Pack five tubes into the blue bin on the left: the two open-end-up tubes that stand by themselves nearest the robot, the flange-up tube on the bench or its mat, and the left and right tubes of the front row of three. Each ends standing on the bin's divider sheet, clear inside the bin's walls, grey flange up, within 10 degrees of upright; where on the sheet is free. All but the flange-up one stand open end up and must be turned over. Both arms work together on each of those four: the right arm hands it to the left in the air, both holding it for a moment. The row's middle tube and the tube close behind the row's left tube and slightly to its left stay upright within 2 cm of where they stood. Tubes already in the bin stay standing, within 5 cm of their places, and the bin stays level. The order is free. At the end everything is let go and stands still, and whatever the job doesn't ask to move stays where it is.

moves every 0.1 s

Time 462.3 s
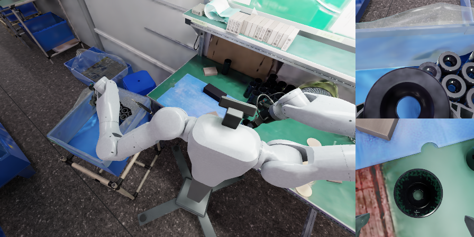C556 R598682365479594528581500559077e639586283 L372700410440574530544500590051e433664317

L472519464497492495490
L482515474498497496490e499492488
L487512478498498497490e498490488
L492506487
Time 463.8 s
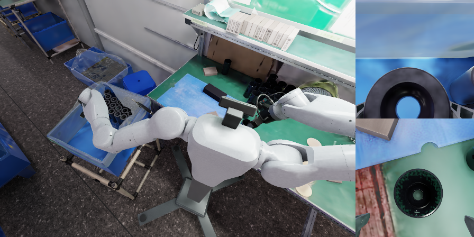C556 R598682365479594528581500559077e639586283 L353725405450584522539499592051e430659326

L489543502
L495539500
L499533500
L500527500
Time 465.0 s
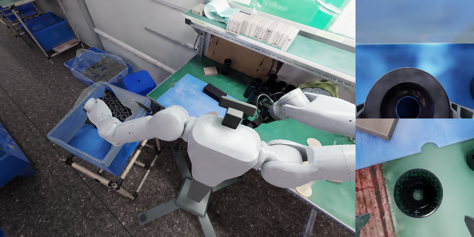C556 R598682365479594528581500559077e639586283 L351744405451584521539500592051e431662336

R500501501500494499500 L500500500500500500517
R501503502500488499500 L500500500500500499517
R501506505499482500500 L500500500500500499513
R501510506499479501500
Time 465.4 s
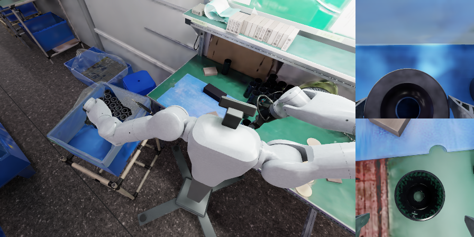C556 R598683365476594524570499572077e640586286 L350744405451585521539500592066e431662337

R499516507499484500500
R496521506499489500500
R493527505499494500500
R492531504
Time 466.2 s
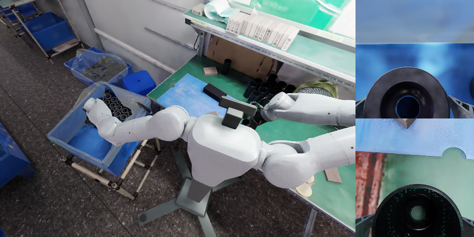C556 R595699369472594519556500583064e642589304 L351744405451585521539500592066e431662337

R500500501500500500471
R500500501500500500484
R500500501500500500484
R500500501500500500484
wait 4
R500490500 L500488500
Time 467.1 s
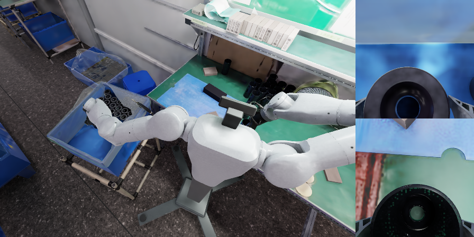C556 R595698369472594518556501583052e642589303 L351744405452585521539500592066e431661336

R500479500 L500475500
R498462504501500501490 L501456500502500504509
R496450506501500503490 L503444498503500508509
R488442520501502509490 L507445498506501512505
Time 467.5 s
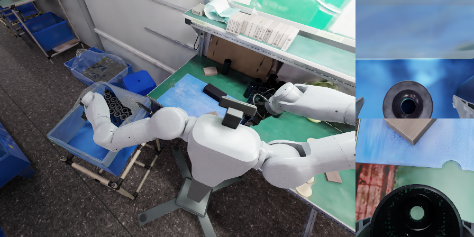C556 R592683370467593517556505583052e640585298 L352726405445581523539500592075e430659326

R480441530499504515490 L510452498508501515500
R473450539497504521490 L526460505511503511500
R467459544496504525490 L539462515514506505500
R465469546495505527490 L550466526515509499500
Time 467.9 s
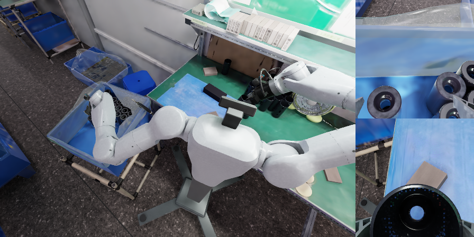C556 R579662385440578515555527579052e638585306 L364710410439569539545490589075e433661313

R463474545495505528490 L555469530516509495500
R461480544494505528490 L559472534516510492500
R459483543494504528490e493519548 L560474534516511491500
R457486542494504527490e491523548 L562474532515512490500
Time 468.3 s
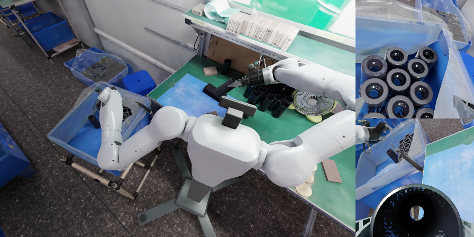C556 R563652403414548516544554572052e637593323 L388700424454564562555466576075e437666308

R456489541494504526490 L563473529515512488500
R453491539494504528490 L564472524515513487500
R452494538493504528490 L564472520514513487500
R453497534493503526490 L565472516514514486500
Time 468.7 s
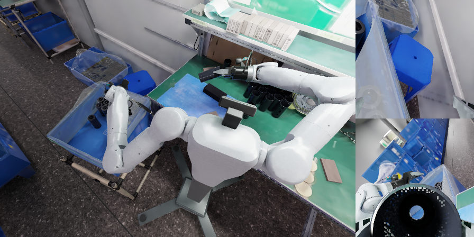C556 R545646420403513520523574564052e632606340 L415689434480556581558441555075e441671306

R454497532495503525490 L566471514514515485500
R461498527496502521490 L565471508512515484500
R466500522496502518490e470522528 L566470505512516484500
R475499517497502513490e472511521 L566469501512517484500
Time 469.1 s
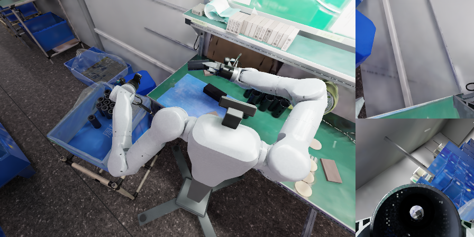C556 R531643431404485524502581559052e623618352 L443677438512541591552420529075e445675305

R478503510498500507490 L567470498512519484500
R489501506499500504490 L565469493512521484500
R496501502 L563469489512522484500
L559469485511523485500
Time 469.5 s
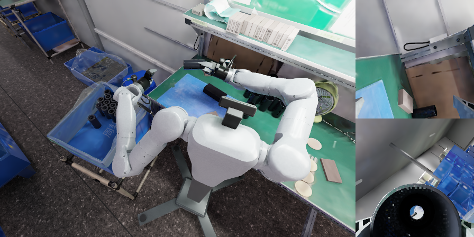C556 R527644433405481525498582558052e619620356 L467666435543521588538408503075e448678305

Re495493501 L558469483511524486500e495497505
Re494492501 L553471482510523487500e490494507
L550476481508523488500
L541480484507519490500
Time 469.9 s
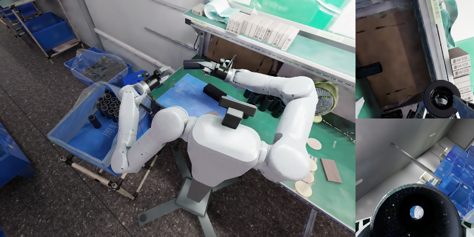C556 R526644433405481524498582558052e617619356 L492652427574495567514404477075e445678309

L535481487507516491500e490494513
L526485491505512494500e486488509
L520494493502508497500
L509497497501504498500
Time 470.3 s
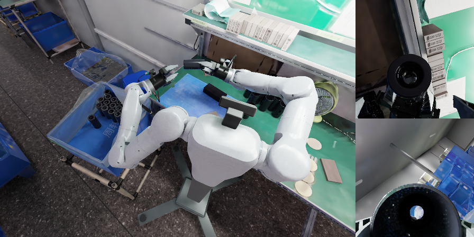C556 R527644433405481525498582558052e617619356 L502646423583484554501405470075e442676314

L503499499e496496501
Le496495499
L500503500
hold
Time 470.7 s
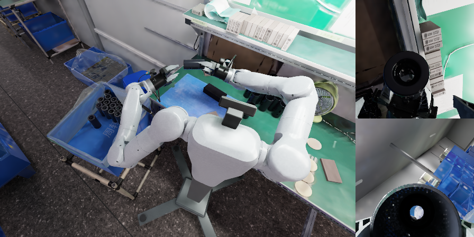C556 R527644433405481525498582558052e617619356 L502646423583483553500405469075e442675314

hold
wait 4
L508498506
L517496511
L526494514
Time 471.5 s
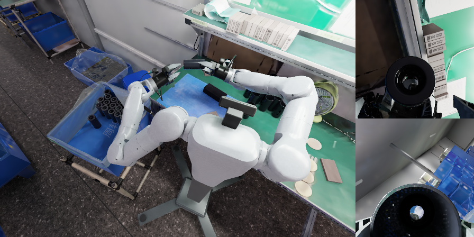C556 R527644433405481525498582558052e617619356 L506646427583484554501405470075e440675317

L528493515e487488524
L525494513e487487523
L523497510
L517497509
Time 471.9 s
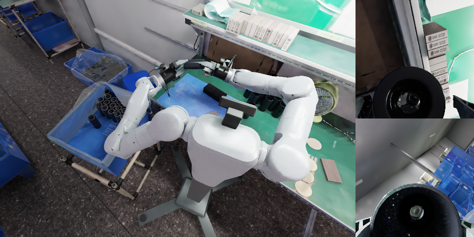C556 R527644433405481525498582558052e617619356 L514644432583484554501405470075e437672325

L512497506
L506498503500500500460
L502499501500500500460
L501499500500500500472
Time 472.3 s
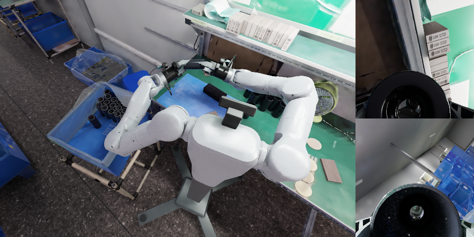C556 R527644433405481525498582558052e617619356 L517644433583484554501405470052e436672328

L500499500500500500483
L500499500500501500483
L500499500500501500483
hold
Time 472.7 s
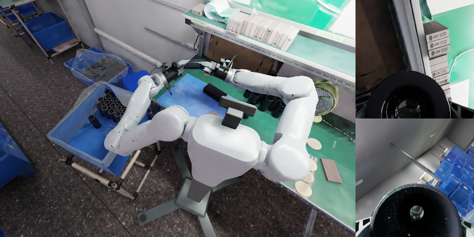C556 R527644433405481525498582558052e617619356 L517644433583484553501405470052e436671328

hold
hold
hold
R500500500500500500526
R500500500500500500526
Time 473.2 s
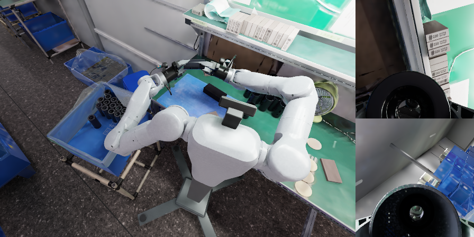C556 R527644433405481525498582558065e617619356 L517644433583484553501405470052e436671328

R500500500500500500519
hold
hold
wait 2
R507501498 L486500500
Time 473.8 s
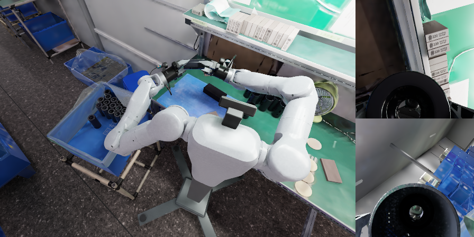C556 R527643433405481525498582558075e617619356 L517643433583484553501405470052e436671328

R515503496 L472500500
R526506494 L451507503498494502490
R531508492 L440513505496490504490
R538510489498502496500 L432523508493483508490
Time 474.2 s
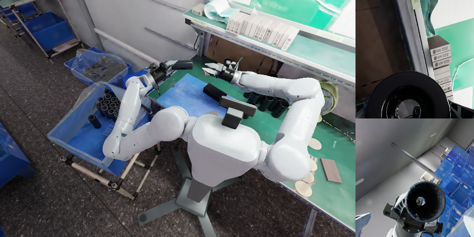C556 R536646430405481524499582558075e623617352 L497646434579489560508404473052e436670320

R542511486498504492500e521477479 L430529511491479511490e495480465
R546510484498506487500e522466472 L430533510490476513490e495476465
R545510481497507483500 L431536510488474515490
R541508481497508482500 L432536506488475515490
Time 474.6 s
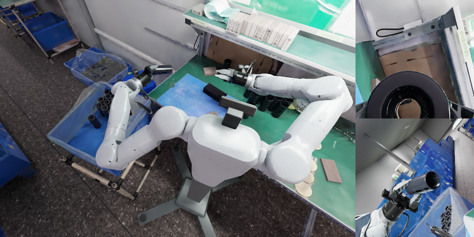C556 R551651424405498531516582554075e630607344 L472658438557510581529405491052e436664309

R538507481498509482500 L432533503489476515490
R535507481498508482500 L431533499488477515490
R535506481497508482500 L432531494488479515490
R533506481497508482500 L431530489488480516490
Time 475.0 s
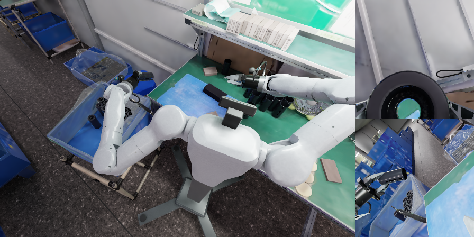C556 R567656416414528542547575547075e634593328 L441672438520536591549416522052e436659302

R532506480498508482500 L430529486488481516490
R531507479497508482500 L431527481488483516490
R531507479497508482500 L431527478488484516490
R530507479498508482500 L432526473488484516490e502497494
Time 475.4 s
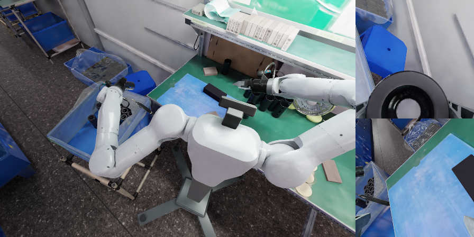C556 R580661408429551549570561537075e633582314 L413683430488552585558435549052e436655298

R529507478497508482500 L433525470488484515490e503501495
R528507477497507482500 L436523467488485514490
R528508477497507481500 L437522464488486515490
R527509477497508481500 L439523459487486515490
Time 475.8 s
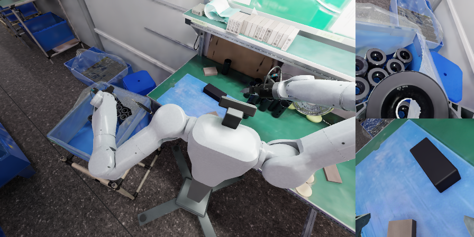C556 R592665399451569554587541526075e627574303 L387692416459559570558458570052e437654296

R526509477497508481500 L441524455487486514490e504503495
R526510478497507482500 L444523451487487513490e506507494
R526512479497507482500 L447522450488487511490
R523515482497507483500 L448527450486488509490
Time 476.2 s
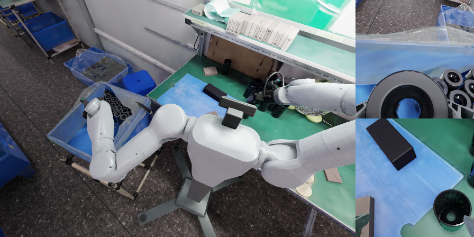C556 R602669392477580555597518515075e618568297 L364701397437561549549482585052e438654295

R519517486497506485500 L448531452485489508490
R516521492497505488500e493497511 L454539462486492502490e493506516
R513525496497504490500e499501518 L462546472486494495490e490509525
R506525501498502495500 L474551489489496488490
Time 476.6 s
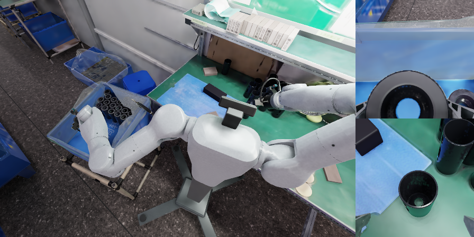C556 R609676390494584554600502508075e615567299 L348714383433567531541498591052e435655300

R502524504498501498500 L482552501491498485490
R501518505 L488547504493499487490
R500514505 L491542503494500490490
R500508503 L494535501496500493490
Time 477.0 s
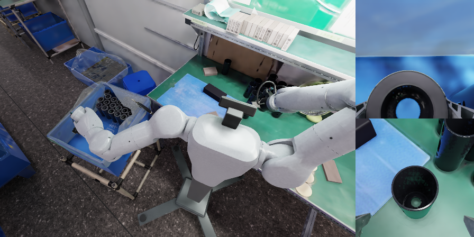C556 R609683392496585553600500508075e616569307 L343735384448582523540499592052e430656318

R500504501 L496529500497499495490
L497521499498500497490
L498515500498500498490
L499508499
